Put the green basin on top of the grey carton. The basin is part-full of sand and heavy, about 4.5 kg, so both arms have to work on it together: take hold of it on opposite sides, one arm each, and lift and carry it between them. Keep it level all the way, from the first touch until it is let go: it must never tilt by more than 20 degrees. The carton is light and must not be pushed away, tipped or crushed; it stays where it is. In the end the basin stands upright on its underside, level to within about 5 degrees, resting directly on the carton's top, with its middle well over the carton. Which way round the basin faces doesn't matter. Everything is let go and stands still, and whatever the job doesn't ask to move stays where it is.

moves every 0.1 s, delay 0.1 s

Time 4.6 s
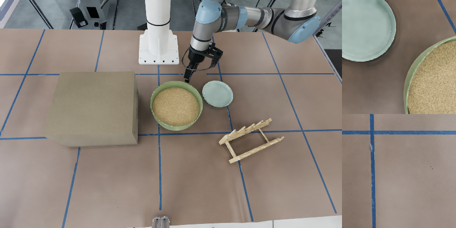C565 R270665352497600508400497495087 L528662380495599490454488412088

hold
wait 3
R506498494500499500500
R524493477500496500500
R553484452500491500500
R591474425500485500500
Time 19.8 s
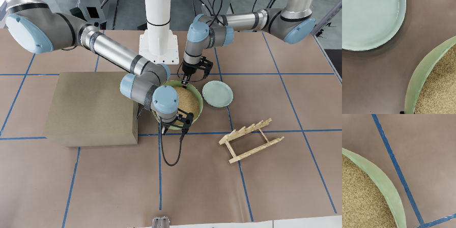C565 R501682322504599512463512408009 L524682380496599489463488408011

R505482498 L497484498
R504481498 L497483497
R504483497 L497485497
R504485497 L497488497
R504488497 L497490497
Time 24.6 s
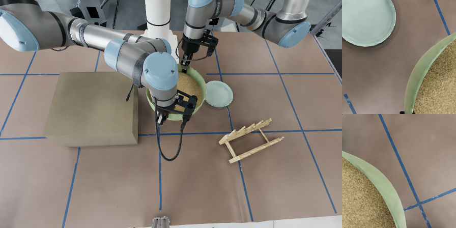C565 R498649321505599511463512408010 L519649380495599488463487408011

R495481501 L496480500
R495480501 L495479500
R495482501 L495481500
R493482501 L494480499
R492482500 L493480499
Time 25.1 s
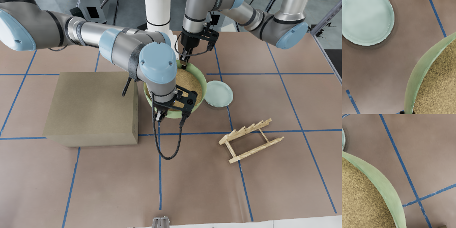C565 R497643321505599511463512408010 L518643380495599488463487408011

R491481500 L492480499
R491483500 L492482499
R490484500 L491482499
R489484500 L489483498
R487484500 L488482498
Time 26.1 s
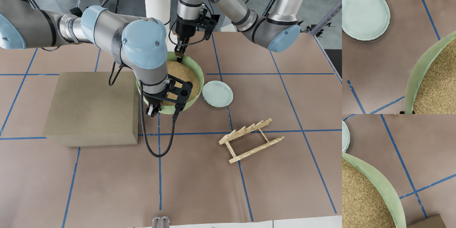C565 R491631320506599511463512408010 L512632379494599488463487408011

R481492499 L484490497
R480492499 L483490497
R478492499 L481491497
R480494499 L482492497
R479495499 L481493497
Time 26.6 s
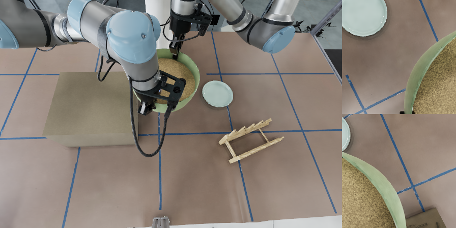C565 R486627319506599511463512408010 L506627379494599488463487408011

R478496499 L480495497
R477497499 L479495498
R478498500 L480496498
R478499500 L480497498
R477499499 L479498498
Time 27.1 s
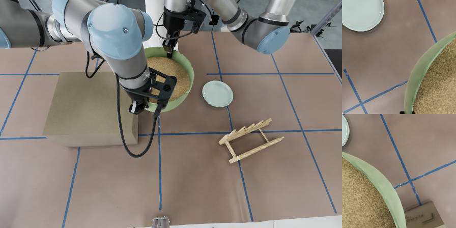C565 R480625319506599511463512408010 L501625378494599488463487408011

R476500499 L478498497
R477501499 L479499497
R477501499 L479500497
R476502499 L478501498
R475502499 L477501498
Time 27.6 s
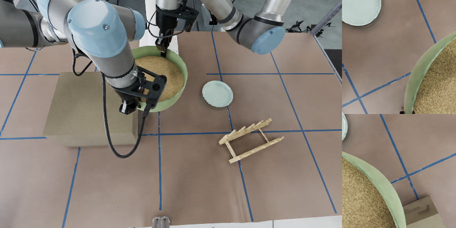C565 R473623318505599511463512408010 L494624377494599488463487408011

R477503500 L479501498
R477503499 L478502498
R476504499 L477502498
R475504499 L476503497
R477504499 L478503498
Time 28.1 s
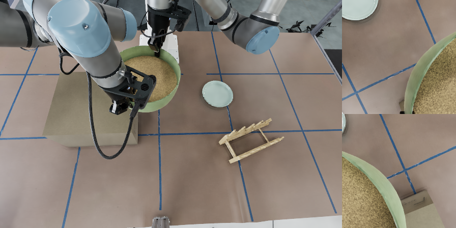C565 R467623318505599511463512408010 L488623377494599488463487408011

R476504499 L478503497
R476504499 L477503497
R475504499 L476503497
R477505499 L478503498
R477505499 L478503498
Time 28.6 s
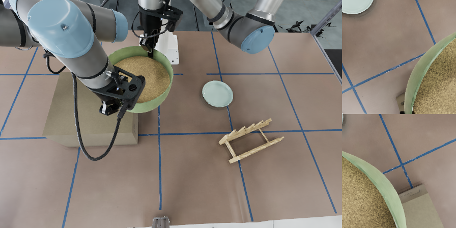C565 R460623317505599511463512408010 L481623376495599488463487408010

R477505499 L477503498
R475505499 L476503498
R477505499 L478503498
R476505499 L477503498
R476504499 L477503498
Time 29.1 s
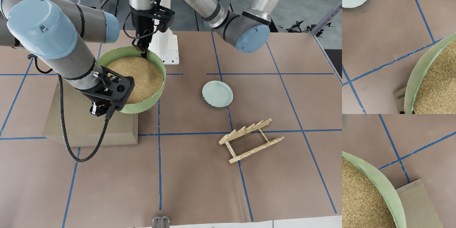C565 R454623316505599511464512408010 L475624375495599488463487408010

R475504499 L476503497
R477504499 L478503498
R476504499 L477503498
R476505499 L477504498
R475505499 L476504498
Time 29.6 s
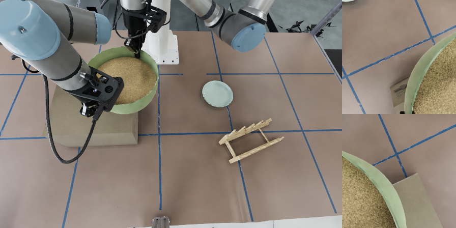C565 R448623316505599511464512408010 L469624374495599488463487408010

R477505499 L478503498
R477504499 L478503498
R476504499 L477503498
R475504499 L476503497
R477504499 L478503498
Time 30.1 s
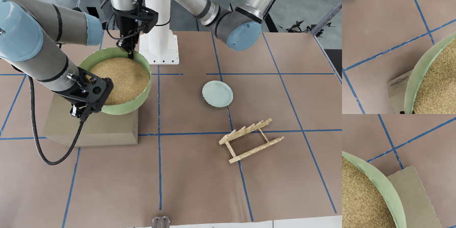C565 R441623315505599511464512408010 L461624374495599488463487408010

R476505499 L477503498
R476505499 L477503498
R475505499 L476503498
R477504499 L478503498
R476504499 L477503498
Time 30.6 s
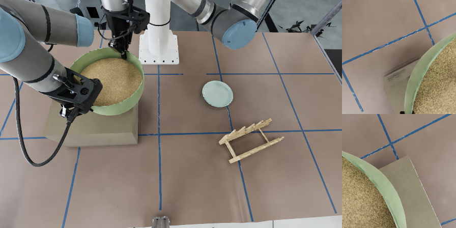C565 R435623314505599511464512408010 L455624373495599488463487408010

R476504499 L477503498
R475504499 L476503498
R477504500 L478503498
R476505500 L477503498
R476505499 L477503498
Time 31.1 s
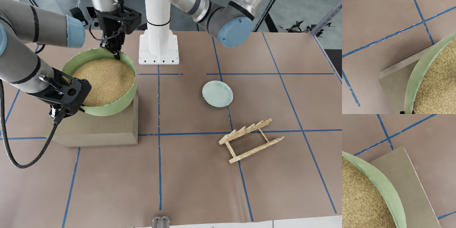C565 R428623313505599511464512408010 L449624372495599488463487408010

R475505499 L476503498
R477505499 L478503498
R476505499 L477503498
R476505499 L477504498
R475505499 L476504498
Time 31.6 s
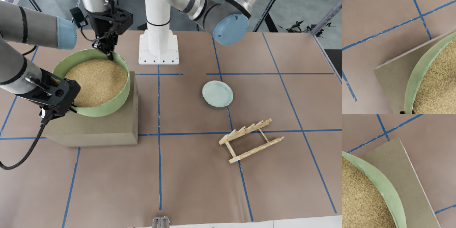C565 R422624313505599511464512408010 L442624372495599488463487408010

R477506500 L478504498
R477507500 L479506498
R479508500 L480507498
R480509500 L482508498
R482509500 L483508498
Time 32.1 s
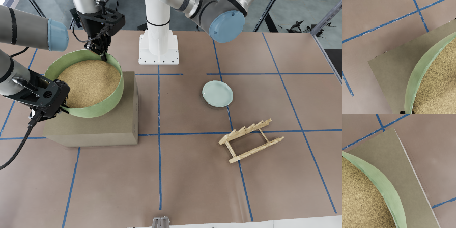C565 R416624312505599511463512408010 L436625371495599488463487408010

R483509500 L484507499
R486508500 L487506499
R488509501 L489507499
R490510501 L491508499
R491511501 L492509500
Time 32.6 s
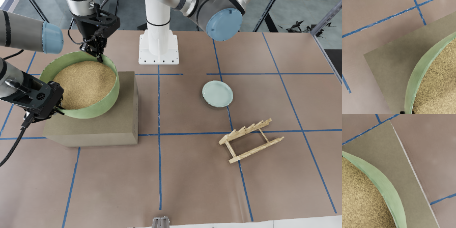C565 R411626312505599511464512408010 L432627371495599488463487408010

R492512501 L493509500
R492511501 L494509500
R493510501 L495508500
R495511502 L496508500
R496511502 L497508500
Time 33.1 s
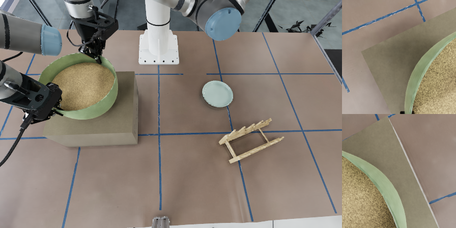C565 R410627311505599510464512408010 L430629370495599488463487408010

R496511502 L498508500
R497511502 L498508501
R497511502 L499508501
R498511502 L499508501
R498511502 L500508500
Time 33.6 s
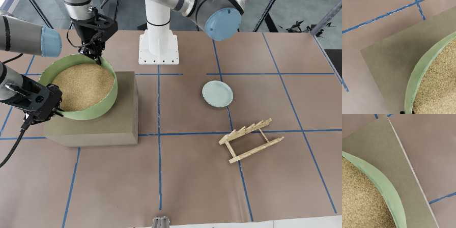C565 R409629311506599510464512408010 L430630370494599488463487408010

R498510502 L500508500
R497510502 L500508500
R497510502 L500508500
R497510502 L500509500
R497511502 L501509500
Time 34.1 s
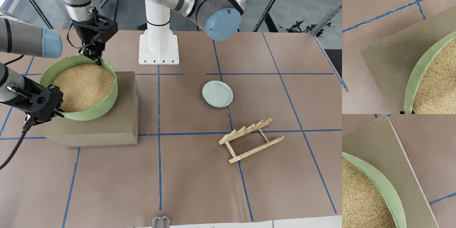C565 R409630311506599510464512408010 L429631370494599488463487408010

R497511502 L501509500
R498511502 L501509500
R497511502 L501509500
R497510503 L501508500
R497509503 L501508500
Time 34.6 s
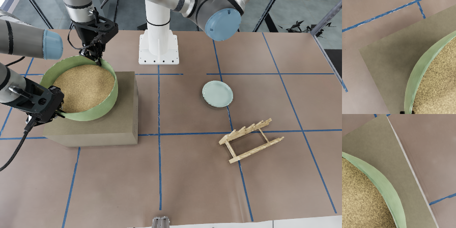C565 R409631311506599510464512408010 L429632370494599488463487408010

R497508503 L501508501
R497508503 L501507501
R497507503 L501507500
R497507503 L501507500
R497507503 L501506500
R498507503 L501506500
R498507503 L501506500
R498507503 L501506500
R498507503 L501506500
R498507503 L501506500
R498507503 L501506500
R498507503 L501506500
R497506503502500501540 L501506500500500499540
R498506503502500501540 L502505500500500499540
R497506503502500501540 L502505501500500499540
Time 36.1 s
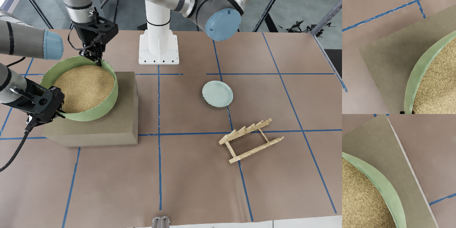C565 R409632311506599510464512408010 L429632370494599488463487408010

R498505503501501501540 L502505501500500499540
R496505501501501501530 L502505502501500498535
R496506501501501501513 L503505502501500498519
R496504501 L503503503
R496501501 L503502503
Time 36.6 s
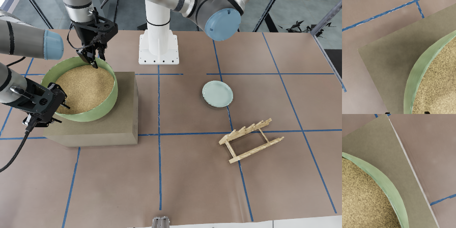C565 R410631312506599511464512408050 L429632370494599488463486408050

R496495500 L502496503
R496489499 L502489504
R496489498 L501489504
R496486498 L501484504
R496484498 L501482503
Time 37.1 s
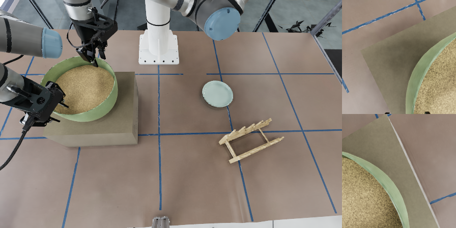C565 R409629311506599511464512408050 L430630371495599488463487408051

R496482498 L501480503
R496480498 L501478503
R496479497 L502477504
R496479497 L502477504
R496478497 L502477504
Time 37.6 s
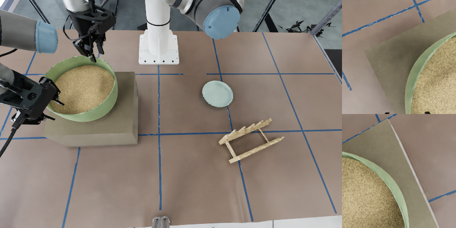C565 R409623311506599511464512408050 L430624372495599488463487408051

R496479497 L502477504
R496485498 L501483503
R496491499 L501489502
R497496499 L500494501
R497499500 L500498501
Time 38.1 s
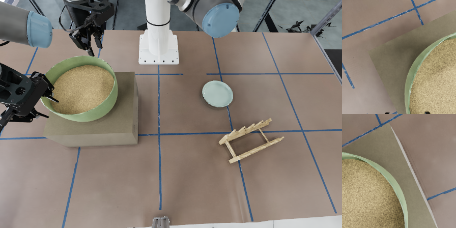C565 R409617310505599511463512408050 L430618372495599488463487408051

R497501500
R498502500
R499503500
R499503500
R499502500
R499502500
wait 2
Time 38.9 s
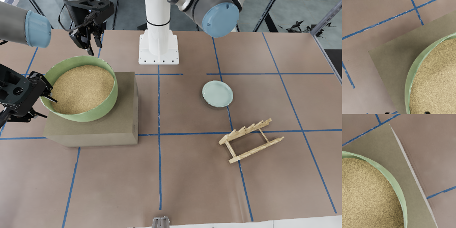C565 R408616310505599512463513408050 L430617373496599488463487408051

hold
hold
hold
hold
hold
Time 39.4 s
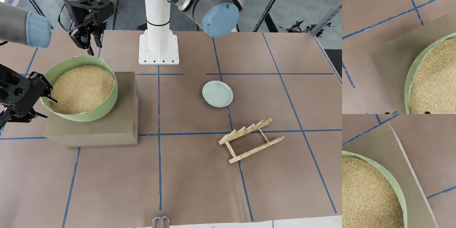C565 R408617310505599512463513408050 L430617373495599488463487408051

hold
hold
hold
hold
hold
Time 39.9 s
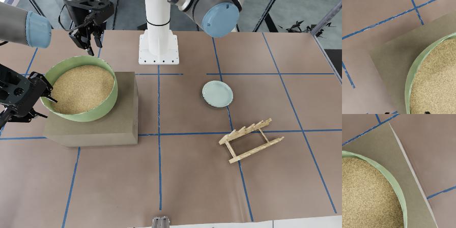C565 R408617310505599512463513408050 L430617373495599488463487408051

hold
hold
hold
hold
hold
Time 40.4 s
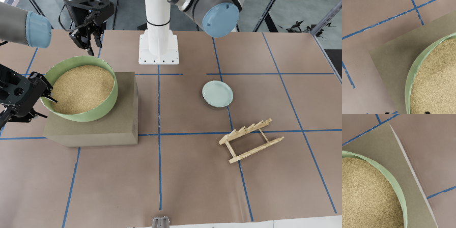C565 R408617310505599512463513408050 L430617373495599488463487408051

done
